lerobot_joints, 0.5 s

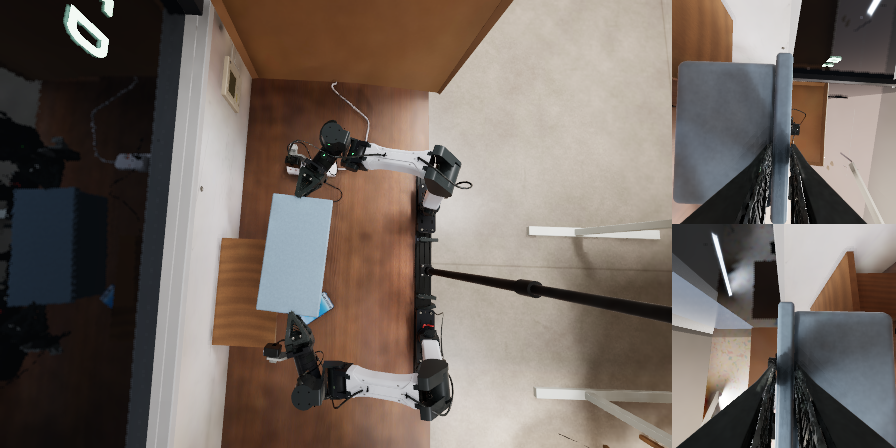R joints -17 102 76 25 -74 90, 472 -218 350, 54 84 -1, -2 0 -100, 18. L joints 5 106 81 19 74 -86, 471 130 346, 35 -94 -2, 3 -1 100, 18. Camera 356 -51 1122, 1 -11 -99, -100 -5 0
{"right_j1.pos": -17.0, "right_j2.pos": 101.7, "right_j3.pos": 75.8, "right_j4.pos": 25.1, "right_j5.pos": -73.9, "right_j6.pos": 90.3, "right_grip.pos": 20, "left_j1.pos": 4.8, "left_j2.pos": 106.1, "left_j3.pos": 81.4, "left_j4.pos": 19.2, "left_j5.pos": 74.2, "left_j6.pos": -86.3, "left_grip.pos": 20}

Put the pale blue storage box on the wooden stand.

{"right_j1.pos": -11.9, "right_j2.pos": 115.4, "right_j3.pos": 97.5, "right_j4.pos": 27.0, "right_j5.pos": -76.8, "right_j6.pos": 93.5, "right_grip.pos": 0, "left_j1.pos": 5.3, "left_j2.pos": 117.7, "left_j3.pos": 101.7, "left_j4.pos": 21.3, "left_j5.pos": 76.4, "left_j6.pos": -90.3, "left_grip.pos": 0}
